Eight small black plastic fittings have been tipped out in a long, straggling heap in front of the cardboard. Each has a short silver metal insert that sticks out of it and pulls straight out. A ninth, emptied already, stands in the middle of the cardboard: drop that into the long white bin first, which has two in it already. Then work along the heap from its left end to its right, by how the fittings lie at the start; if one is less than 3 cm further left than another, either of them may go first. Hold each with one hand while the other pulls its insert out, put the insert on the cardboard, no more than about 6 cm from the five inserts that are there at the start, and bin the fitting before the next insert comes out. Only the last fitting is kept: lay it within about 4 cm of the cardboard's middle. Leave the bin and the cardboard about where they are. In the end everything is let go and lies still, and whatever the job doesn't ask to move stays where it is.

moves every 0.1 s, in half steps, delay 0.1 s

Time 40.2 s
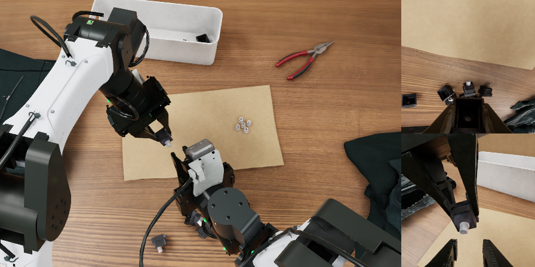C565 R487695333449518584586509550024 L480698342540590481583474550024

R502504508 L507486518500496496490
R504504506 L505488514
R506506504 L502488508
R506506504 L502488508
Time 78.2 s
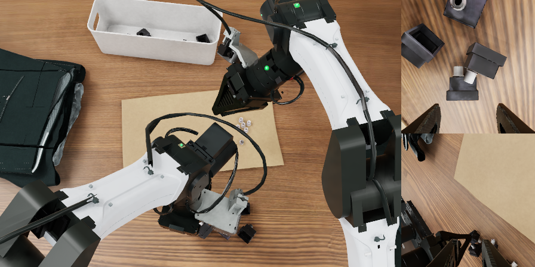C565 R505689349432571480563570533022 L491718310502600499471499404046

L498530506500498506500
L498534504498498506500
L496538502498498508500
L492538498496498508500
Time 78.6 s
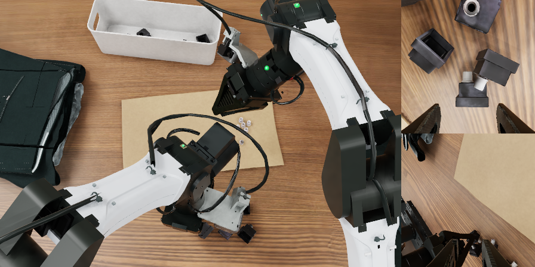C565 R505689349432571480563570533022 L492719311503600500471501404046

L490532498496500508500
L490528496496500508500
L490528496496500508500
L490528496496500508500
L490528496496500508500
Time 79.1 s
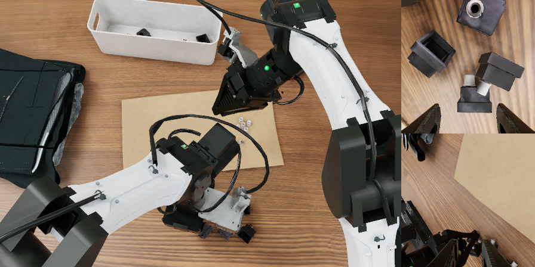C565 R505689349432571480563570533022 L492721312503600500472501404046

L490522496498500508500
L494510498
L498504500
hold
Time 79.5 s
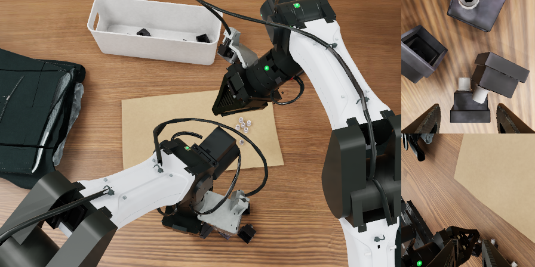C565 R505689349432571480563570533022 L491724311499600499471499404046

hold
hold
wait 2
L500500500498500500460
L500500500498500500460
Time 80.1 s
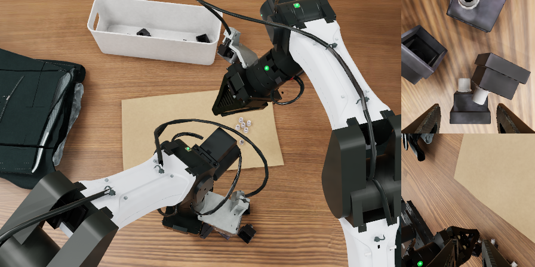C565 R505689349432571480563570533022 L491724311499600499472499404025

L500498500500500500476
L500498500500500500476
L500498500500500500476
L488486505
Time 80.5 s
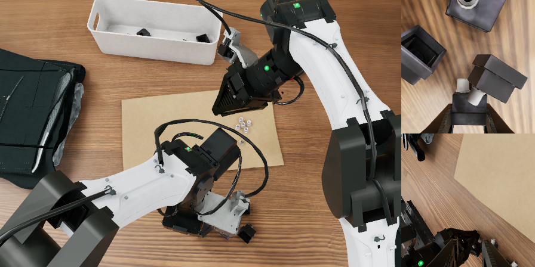C565 R505689349432571480563570533022 L491724311499600499472499404025

L478474507
L474456511
L473440515502500496490
L489426533513494483490
L504418542521490475490
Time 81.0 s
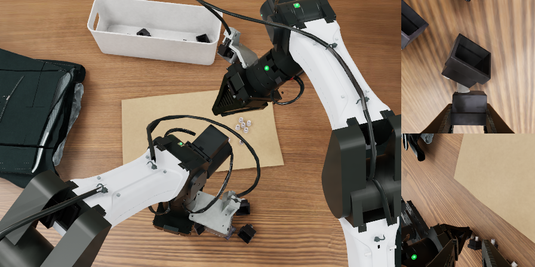C565 R505689349432571480563570533022 L486720311496600496473495404025

L508420548524482465490
L508426546524478459490
R494502498498498508500 L504438544520474455490
R490504498499496514500 L500444540516472453490
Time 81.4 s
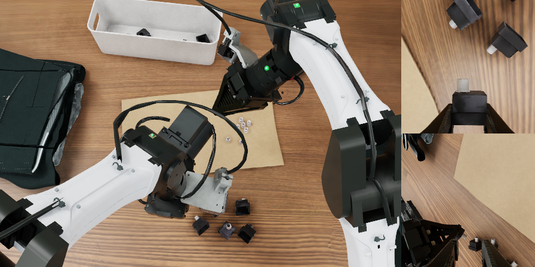C565 R505689349432571480563570533022 L486712318510599509482511402025

R482504497497494530500 L502450540514472451490
R476504495498492544500 L504450540514474451490
R476506495497490554500 L506450540512476449490
R478504497497492560500 L506450540510476448490
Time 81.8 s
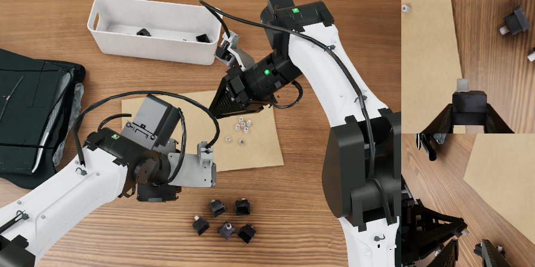C565 R503690348425562478554577534022 L486707327530593522501523403025

R478500499499492562500 L506450540509476446490
R476494499501494562500 L506452540507478446490
R480490501504496548500 L507460522502486460490
R484488503506498538500 L507462516500490466490
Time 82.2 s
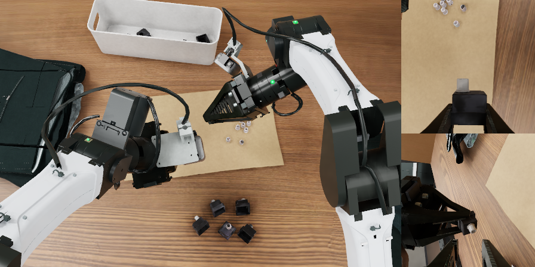C565 R499693348411538473528590534022 L485703336548581533522526406025

R488486503505500528500 L507462520503494470490
R488492505503502522500 L503462524505492470490
R490498504501502518500 L503470518503494476490
R490502500499502512500 L502478510501498482490
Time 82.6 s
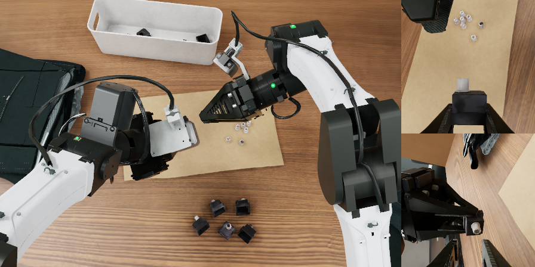C565 R498691347408530474520591536022 L486699340556574538529525408025

R488504501498500510500 L502482510499500488490
R488504499498500506500 L501482514500500490490
R488502499498500506500 L501482518502500490490
R486502497496500506500 L501476524502500490490
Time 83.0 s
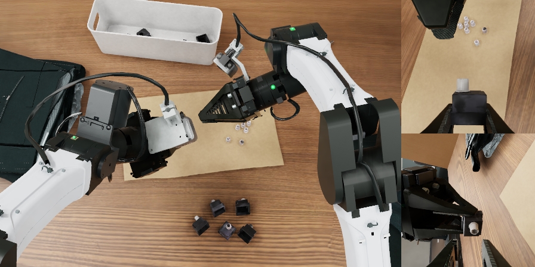C565 R498692348408529475518591537022 L486700340557573537531522407025

R484500497494500506500 L503470526504500492490
R486498497496500504500 L505468524506500492490
R490498498496502504500 L505468520506500492490
R492496496494502504500 L505470516506502492490
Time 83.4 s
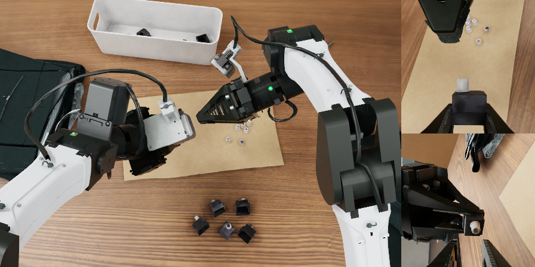C565 R497693348408529474518591537022 L485700342558573536531522407025

R494490496494500504500 L505472516506502492490
R492486498 L505472518506502494490
R492488502 L505476514506500494490
R494490504504500504500 L502484508
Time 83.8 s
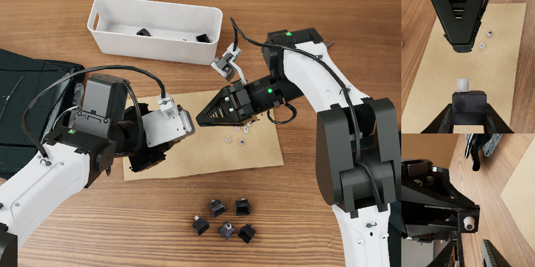C565 R496693347407527474518592534022 L486697343559571537531522408025

R496492506 L500494502
R498494504 L500494502
R500494504 L500494502
R500496504 L500496502
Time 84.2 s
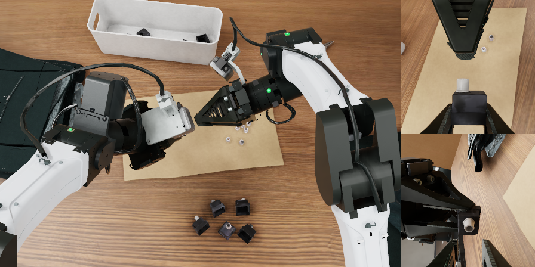C565 R496693347407526474516593534022 L486697343560570538532522408025

R500496504
hold
hold
hold
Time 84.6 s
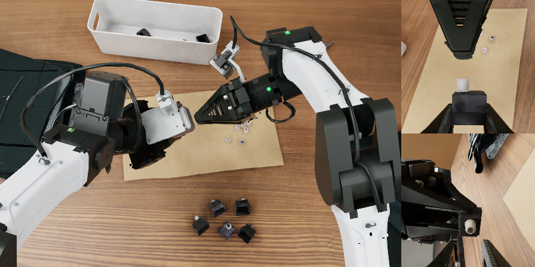C565 R496692347407526474516592535022 L486696344560570538532522408025

hold
R492502498
R486504497
R482506491
R483504485492500498500
R487502481490500498500
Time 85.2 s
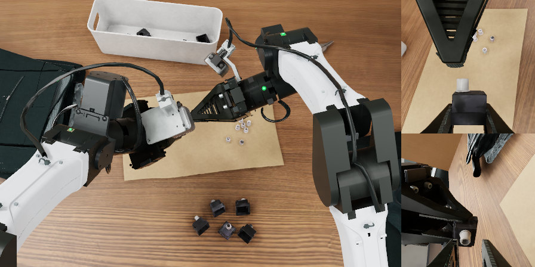C565 R493693349407527475516591539022 L486696344560570538532522408025

R487498483492502498500
R487498483494502500500
R491492480492502498500
R495490480490500498500
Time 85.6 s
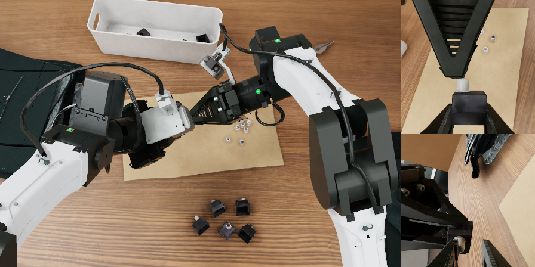C565 R491695349407526476516591538022 L486696344560570538532523408025

R495490480492498498500
R495490480
R495492482
R493490484
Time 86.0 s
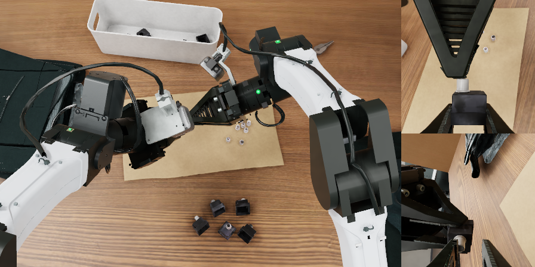C565 R491695348407526476516592536022 L486696344560570538532523408025

R495492484
R495492486
R495496488
hold
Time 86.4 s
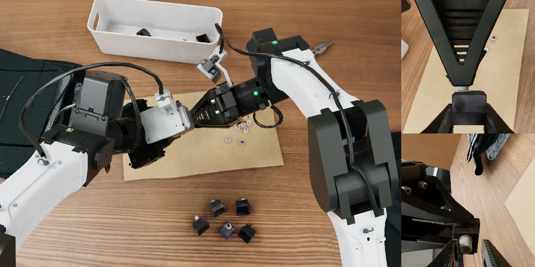C565 R490694346407526473516592535022 L486696344560570539532523408025

R510502508
R510500508
R508500506
R508500506
R506500506
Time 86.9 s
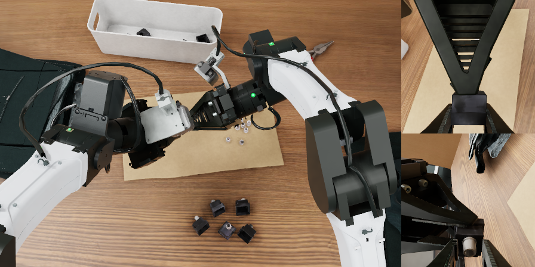C565 R489694345407526473516592535022 L486696344560570539532523408025

R504500504
hold
hold
hold
R500500500500500500477
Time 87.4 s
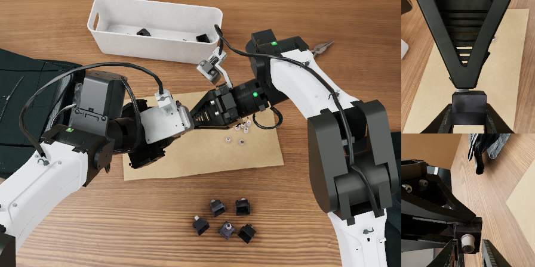C565 R490694346407526473516592535022 L486696344560570539532523408025

R500500500500500500477
R500500500500500500493
R500502500500500498494
R500502500500500500494
R504500502
R510500504
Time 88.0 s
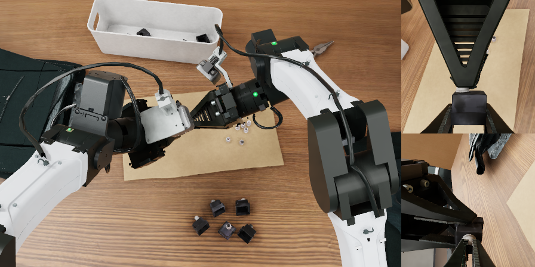C565 R490693346407526473516592535007 L486696344560570539532523408025

R516498507
R523496513
R525496519508500500494 L484496511498494504490
R527498523510500502494 L473490519498490506490
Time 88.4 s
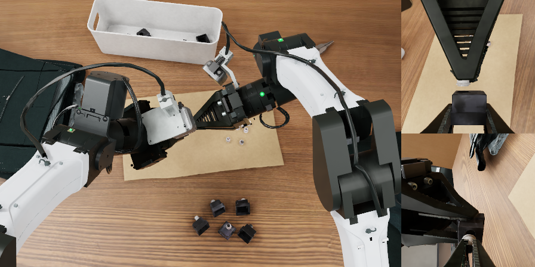C565 R494691345407526474517593532007 L487696343562570537531522407025

R527512523508500496494 L466478544496484504490
R529524525505498488494 L465462572498476502490
R529538527503500472494 L468462590496466500490
R529546529502500458494 L468480590490458498490
